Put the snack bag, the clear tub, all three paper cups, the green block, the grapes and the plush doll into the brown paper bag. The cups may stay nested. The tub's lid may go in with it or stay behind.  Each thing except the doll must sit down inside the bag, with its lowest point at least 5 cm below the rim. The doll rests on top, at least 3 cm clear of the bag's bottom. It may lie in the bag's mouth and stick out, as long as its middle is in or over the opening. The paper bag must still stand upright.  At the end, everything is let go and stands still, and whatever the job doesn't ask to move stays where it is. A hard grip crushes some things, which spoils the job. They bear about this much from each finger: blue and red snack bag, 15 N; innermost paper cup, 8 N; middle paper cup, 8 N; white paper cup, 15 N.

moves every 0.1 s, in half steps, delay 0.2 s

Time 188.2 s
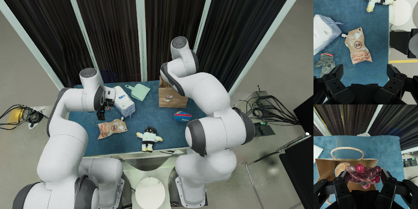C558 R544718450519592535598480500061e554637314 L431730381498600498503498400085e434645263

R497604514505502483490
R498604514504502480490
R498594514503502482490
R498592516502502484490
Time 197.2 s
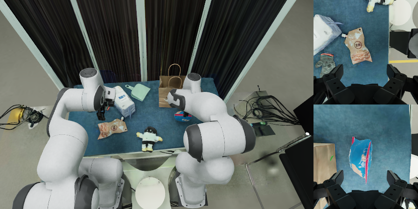C558 R551765405499600497500497400085e552637308 L431730381498600498503498400085e434645263

R511516520504512495500
R511512522503508497500
R513506522504506495500
R513504522506504496500
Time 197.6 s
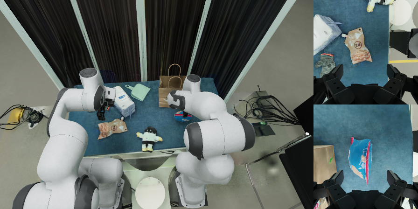C558 R551767405499600497495497400085e553637309 L431730381498600498503498400085e434645263

R512502524506504496500
R513502522506504496500
R510504519503504497500
R507502514
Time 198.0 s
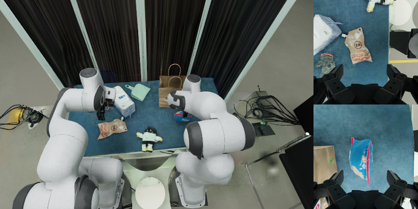C558 R551767406499600499494499400085e553637310 L431730381498600498503498400085e434645263

R503500510
R500498506
R498498504
hold
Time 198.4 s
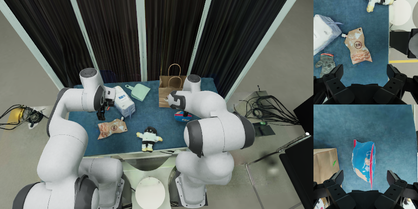C558 R552768407500600500492500400085e553637311 L431730381498600498503498400085e434645263

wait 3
R501514498
R503528499
R503548499
R504562500
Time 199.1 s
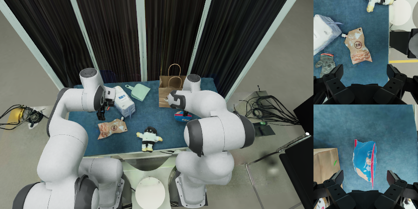C558 R552768408500600500492500400085e553637313 L431730381498600498503498400085e434645263

R503568497
R504566495
R502562494
R502558496
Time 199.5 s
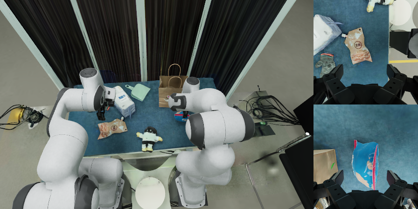C558 R552775408500600499492499400085e555638319 L431730381498600498503498400085e434645263

R502554496
R502554496
R504550495
R504544495
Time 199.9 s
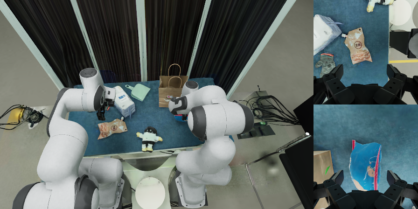C558 R552784408500600499493499400085e558640326 L431730381498600498503498400085e434645263

R506530496
R508518497
R510508497
R509502499
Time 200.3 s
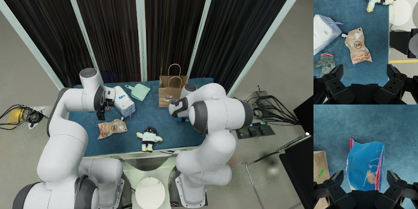C558 R552789408500600499493499400085e560642332 L431730381498600498503498400085e434645263

R507502499501502498480
R503502497501500498480
R500502496500500500483
R495500496500500500493
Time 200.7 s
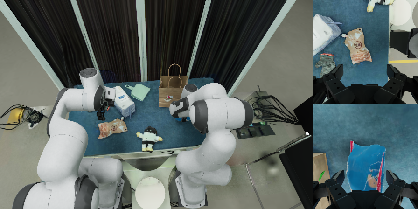C558 R553790408500600499492499400077e560642332 L431730381498600498503498400085e434645263

R495500496
R495500496
R495500496
R497500497
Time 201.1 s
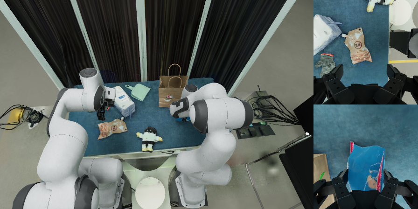C558 R553790408500600500492500400065e560642332 L431730381498600498503498400085e434645263

R497500497
R498500495
R500500496
R500482496
R500462496
R501422498
R503384499500496500500
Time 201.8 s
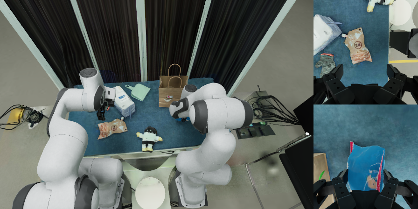C558 R553790408500600500491500400065e560642331 L431730381498600498503498400085e434645263

R504346502501492498500
R501324503501490498500
R499360502503492499500
R500358500503492499500
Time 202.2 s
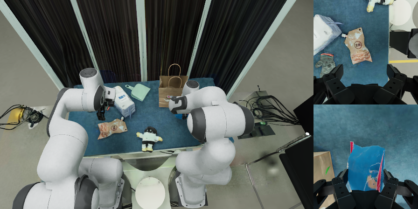C558 R553778408500600499491499400065e556639321 L431730381498600498503498400085e434645263

R501358498500490500500
R500342500499490502500
R498326506499490502500
R490320513501490503500
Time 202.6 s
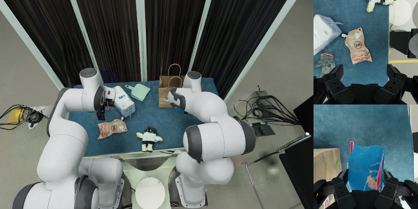C558 R552759408501600500493500400065e552637305 L431730381498600498503498400085e434645263

R484320517501490503500
R472326527498490504500
R464332535498490504500
R454340548497490503500
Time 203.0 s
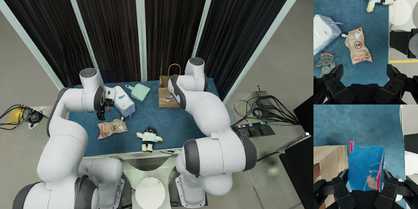C558 R551735409502600501495501400065e550638295 L431730381498600498503498400085e434645263

R446346558497490503500
R444364564497492503500
R442382569495492502500
R454414561493494501500
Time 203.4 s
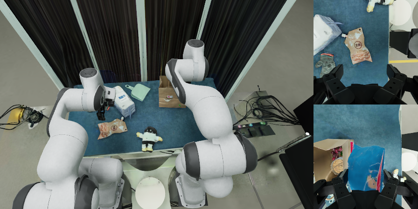C558 R545713415501600502499502400065e550638294 L431730381498600498503498400085e434645263

R466438553494496500500
R482462538494498498500
R495476524494498498500
R501482513494498498500
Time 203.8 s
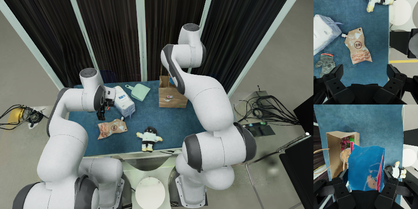C558 R537701422499600502502502400065e551637300 L431730381498600498503498400085e434645263

R503484508495498496500
R504484506
R504482506
R502484505
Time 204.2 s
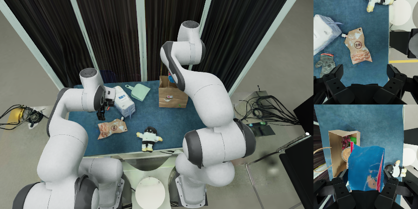C558 R536700423499600501502501400065e551637303 L431730381498600498503498400085e434645263

R502490505
R503496503
R504502502
R504502500
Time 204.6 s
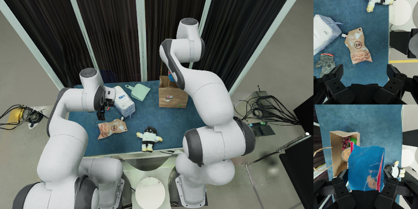C558 R536698424500600500503500400065e551637305 L431730381498600498503498400085e434645263

R503502499
hold
hold
hold
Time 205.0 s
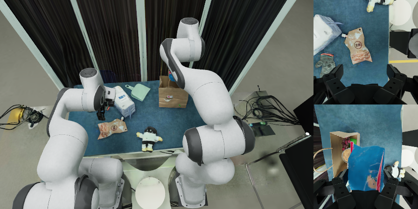C558 R537698424501600499502499400065e551637306 L431730381498600498503498400085e434645263

R494500515
R490498530
R480498559
R471498581
R471500581
R468514589
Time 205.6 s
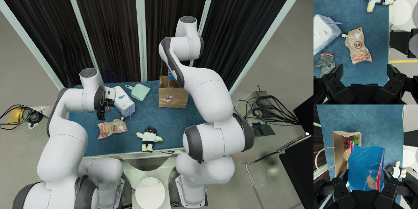C558 R535697428501600500503500400065e552637309 L431730381498600498503498400085e434645263

R469524591
R473524573
R475544561
R476564549
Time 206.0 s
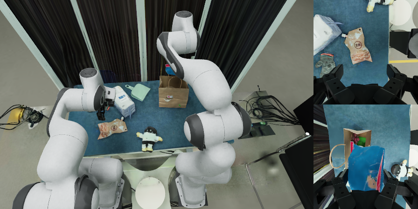C558 R532699439501600500503500400065e554639320 L431730381498600498503498400085e434645263

R479562537
R482574527
R487584516
R490596509
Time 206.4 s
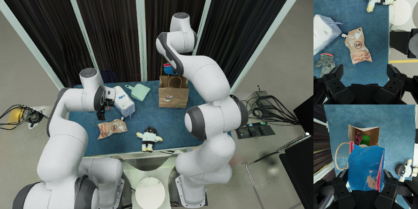C558 R530707445500600498503498400065e555641328 L431730381498600498503498400085e434645263

R490576503
R492580499
R492578499
R494578500
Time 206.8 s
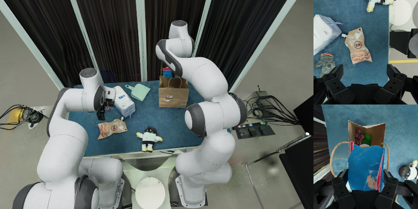C558 R530718447500600498503498400065e556642331 L431730381498600498503498400085e434645263

R494566498
R496558498
R496550498
R496544500
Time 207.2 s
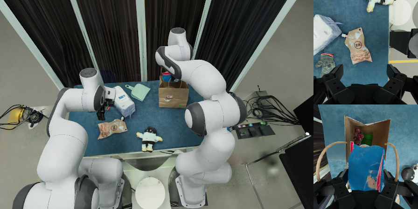C558 R529728446500600498503498400065e556642333 L431730381498600498503498400085e434645263

R496540500
R496534500
R496532500
R497530501
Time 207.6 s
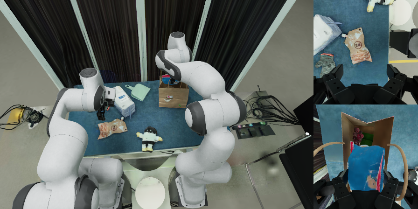C558 R529733446500600498503498400065e556643334 L431730381498600498503498400085e434645263

R497530501
R497530501
R497526501
R497520501
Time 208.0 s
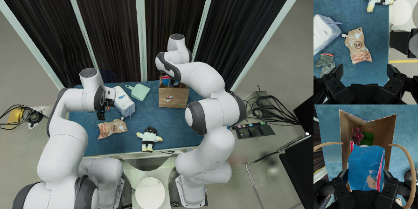C558 R529736446500600498503498400065e556643334 L431730381498600498503498400085e434645263

R497514501
R497512501504502500520
R497510501504502500520
R498510499503502499517
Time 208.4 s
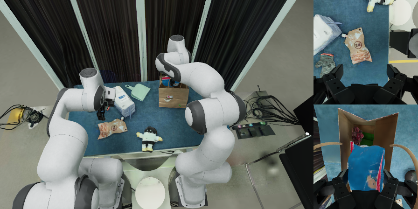C558 R529738446500600498503498400066e556643335 L431730381498600498503498400085e434645263

R500506496501500498508
R502504496
hold
hold
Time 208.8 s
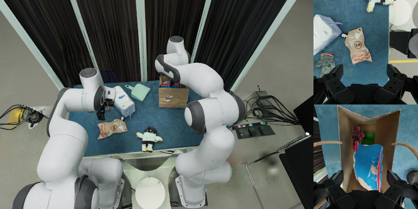C558 R529739447500600499503499400085e556643335 L431730381498600498503498400085e434645263

R503498499
R501496498
hold
hold
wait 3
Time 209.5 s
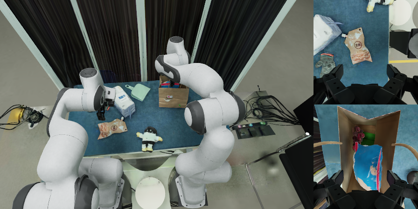C558 R529739447501600499502499400085e556643335 L431730381498600498503498400085e434645263

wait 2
R501482498
R501464498
R510440497
R518420499
R545426501
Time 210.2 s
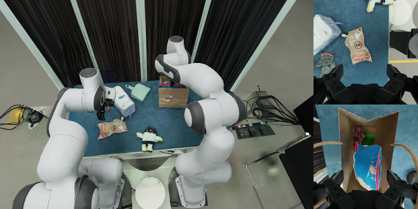C558 R529737446501600500502500400085e556643333 L431730381498600498503498400085e434645263

R568442502
R562466501
R571484501497498507500
R574492498497498507500
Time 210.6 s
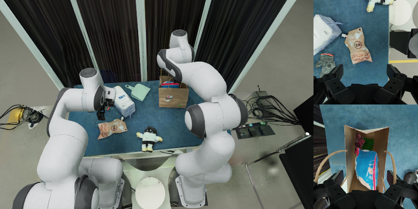C558 R535727446503600501501501400085e556641330 L431730381498600498503498400085e434645263

R583494497497498507500
R563496493495496507500
R565492488495496507500
R567490484497496507500
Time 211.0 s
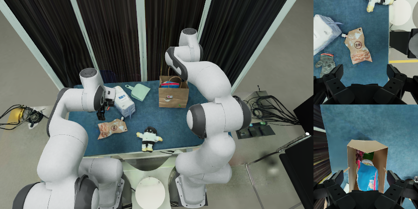C558 R548726447504600501501501400085e557641328 L431730381498600498503498400085e434645263

R577488481497496507500
R561490482497496507500
R564486476497496507500
R564482470497496507500
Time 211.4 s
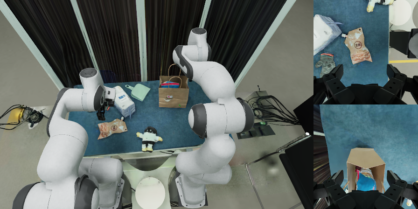C558 R559725446504600501501501400085e559640327 L431730381498600498503498400085e434645263

R569478468497496507500
R555480471499496508500
R549480470500496506500
R538484470500496506500
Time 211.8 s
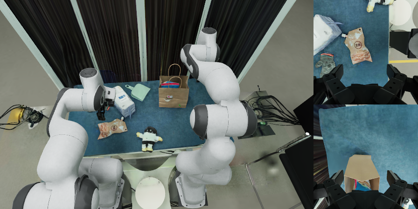C558 R570722443503600500501500400085e560639324 L431730381498600498503498400085e434645263

R531486472497496507500
R526488474497496507500
R522488479497496507500
R516492483499496508500
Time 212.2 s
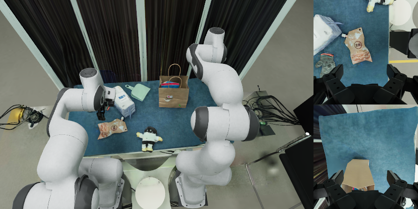C558 R577720440504600500501500400085e560639321 L431730381498600498503498400085e434645263

R512492486499496508500
R510494485499498508500
R510494485500498506500
R510494485500496506500
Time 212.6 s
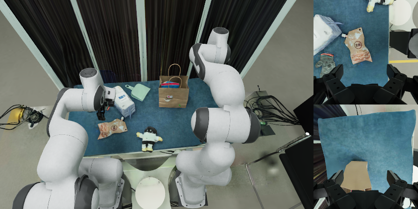C558 R580718438503600500501500400085e560638320 L431730381498600498503498400085e434645263

R508494486500496506500
R504496491499496508500
R500498494499496508500
R498500495497496507500
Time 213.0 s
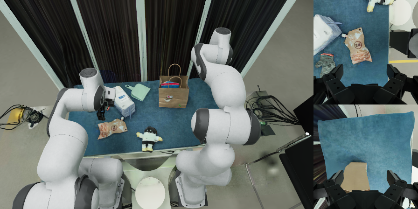C558 R583717436504600500501500400085e560638319 L431730381498600498503498400085e434645263

R496500494497496507500
R495500496498496506500
R496498498500498506500
hold
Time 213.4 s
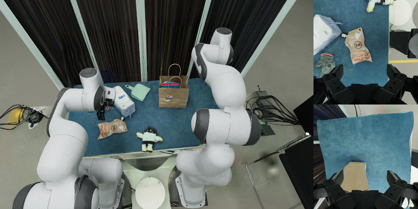C558 R583717436502600500501500400085e560638318 L431730381498600498503498400085e434645263

hold
L502500501e500500500
L506504502500498500500e497500501
L512508503500494500500e494498504
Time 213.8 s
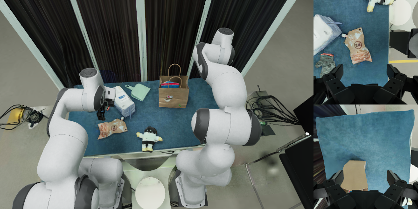C558 R583717435500600500502500400085e560638318 L431730381498600498503498400085e434645263

L520514504500488500500e491496507
L530520506500484500500e487494510
L538528507500480500500e485492516
L545536507500476500500e482492518
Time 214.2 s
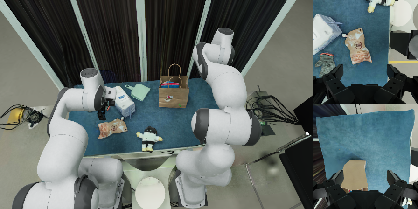C558 R582717435500600500502500400085e560638318 L432731381498600498505498400085e434645264

L552542506500472500500e480490522
L556546505500468500500e479490524
L561550503500466500500e479490526
L566552501500462500500e478488528
